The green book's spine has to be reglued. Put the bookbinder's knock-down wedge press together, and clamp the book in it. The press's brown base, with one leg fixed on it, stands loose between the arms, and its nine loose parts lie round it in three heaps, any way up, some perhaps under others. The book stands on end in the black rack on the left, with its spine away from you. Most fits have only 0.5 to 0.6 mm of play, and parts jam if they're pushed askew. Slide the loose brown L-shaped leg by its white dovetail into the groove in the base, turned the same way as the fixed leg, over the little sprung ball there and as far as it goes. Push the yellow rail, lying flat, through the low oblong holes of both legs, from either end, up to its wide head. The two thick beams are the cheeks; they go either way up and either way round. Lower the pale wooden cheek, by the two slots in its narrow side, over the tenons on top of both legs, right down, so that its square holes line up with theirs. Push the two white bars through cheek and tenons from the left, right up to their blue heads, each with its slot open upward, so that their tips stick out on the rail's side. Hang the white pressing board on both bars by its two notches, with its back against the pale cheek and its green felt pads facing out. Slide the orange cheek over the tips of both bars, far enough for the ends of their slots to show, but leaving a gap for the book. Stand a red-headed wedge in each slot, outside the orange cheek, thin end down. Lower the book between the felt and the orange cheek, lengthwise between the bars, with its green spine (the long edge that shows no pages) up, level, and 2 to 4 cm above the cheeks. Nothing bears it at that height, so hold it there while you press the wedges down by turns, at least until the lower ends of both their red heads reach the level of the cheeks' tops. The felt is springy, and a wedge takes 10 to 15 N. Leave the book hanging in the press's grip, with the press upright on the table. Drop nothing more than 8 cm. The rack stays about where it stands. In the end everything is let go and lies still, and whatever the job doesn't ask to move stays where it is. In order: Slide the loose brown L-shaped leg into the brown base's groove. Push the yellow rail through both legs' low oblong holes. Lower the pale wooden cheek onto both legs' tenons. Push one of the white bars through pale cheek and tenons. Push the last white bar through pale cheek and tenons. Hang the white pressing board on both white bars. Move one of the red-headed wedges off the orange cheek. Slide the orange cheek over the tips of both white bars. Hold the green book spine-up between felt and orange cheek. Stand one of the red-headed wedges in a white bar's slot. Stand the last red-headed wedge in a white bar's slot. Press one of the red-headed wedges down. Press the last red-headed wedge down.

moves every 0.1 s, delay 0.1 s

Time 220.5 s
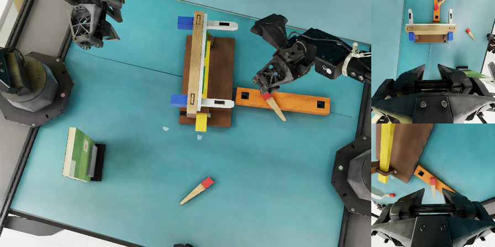C576 R558719327490599493586512550053 L467672343545589499494502400037

R499504497
R500504497
R500504497
R499503498
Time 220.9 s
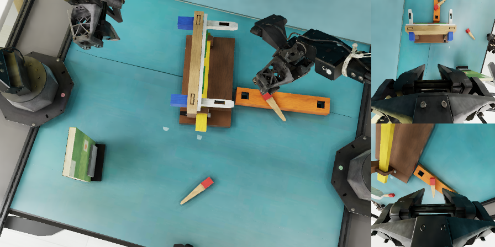C576 R558720327490599493585512551053 L467672343545589499494502400037

R499502498
hold
hold
hold
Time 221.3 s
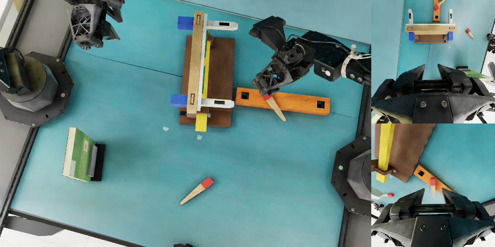C576 R558720326490599494584512552053 L467672343545589499494502400037

R500503499500500499479
R499506499500500499479
R499508499500500500488
R499509499
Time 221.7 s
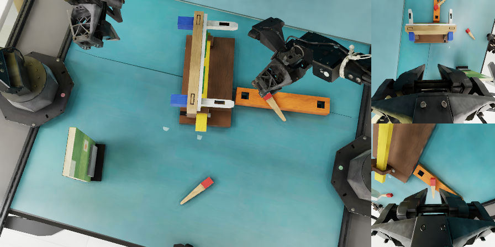C576 R558721326490599494584511553034 L467672343545589499494502400037

R498508499
R498508499
R498508499
R499509499
